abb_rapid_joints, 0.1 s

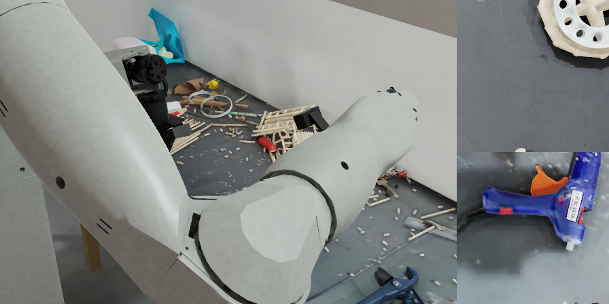R joints -17 -59 30 100 -5 -8 78, 476 -284 159, -9 57 -82, 99 16 0, 46. L joints -4 18 -21 -113 -70 32 98, 391 97 55, 0 -18 -98, -100 -6 1, 4. Camera -136 -877 703, 51 70 -49, 81 -59 0
T_ROB_R: MoveAbsJ [-16.5,-59.3,29.9,100.0,-5.1,-8.3,77.9], vmax, fine, tool0;
T_ROB_R: g_MoveTo 45.8;
T_ROB_L: MoveAbsJ [-4.2,17.8,-21.2,-113.1,-70.4,32.0,98.1], vmax, fine, tool0;
T_ROB_L: g_MoveTo 4.0;

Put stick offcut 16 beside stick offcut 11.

T_ROB_R: MoveAbsJ [-16.2,-59.3,29.9,100.1,-5.0,-7.9,77.6], vmax, fine, tool0;
T_ROB_R: g_MoveTo 46.2;
T_ROB_L: MoveAbsJ [-6.6,20.8,-24.4,-116.6,-69.4,30.0,97.6], vmax, fine, tool0;
T_ROB_L: g_MoveTo 0.0;
